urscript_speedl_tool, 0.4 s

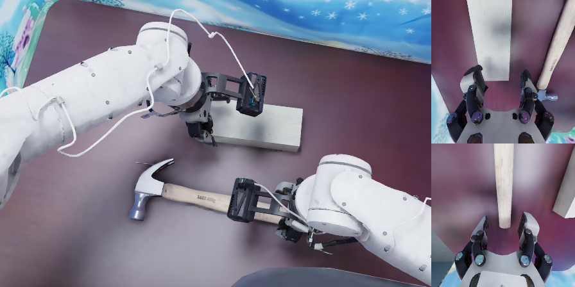R 126 971 152, -20 98 5, 23 0 97, 68. L -4 950 323, 33 94 -5, -13 -1 -99, 74. Camera 1025, 0 96 28, 100 0 0

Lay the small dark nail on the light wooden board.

speedl(in_tool([-0.003, 0.000, 0.016, 0.00, 0.00, -0.01]), a=5) # right
rq_move(129) # right
speedl(in_tool([-0.116, 0.076, -0.042, 0.01, 0.07, -0.08]), a=5) # left
rq_move(171) # left
